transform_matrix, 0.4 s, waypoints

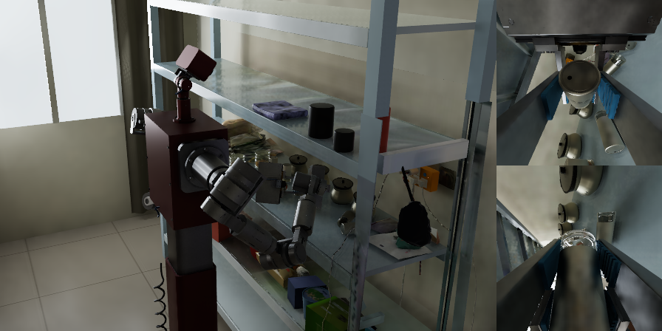R 464 48 121, 40 84 -37, -25 -30 -92, 39. L 420 35 137, 89 -46 -8, -23 -29 -93, 39. Base. Camera -499 -1501 863, 39 85 -34, 91 -42 0
right matrix: 0.884 -0.245 0.397 0.464 -0.459 -0.296 0.838 0.048 -0.088 -0.923 -0.374 0.121; gripper: 0.039
left matrix: -0.399 -0.233 0.887 0.420 -0.841 -0.293 -0.455 0.035 0.366 -0.927 -0.079 0.137; gripper: 0.039
base: 0.000 0.000 0.000

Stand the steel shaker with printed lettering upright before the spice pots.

right matrix: 0.881 -0.267 0.390 0.464 -0.460 -0.293 0.838 0.049 -0.110 -0.918 -0.381 0.127; gripper: 0.056
left matrix: -0.389 -0.258 0.885 0.420 -0.840 -0.295 -0.455 0.035 0.379 -0.920 -0.102 0.138; gripper: 0.027
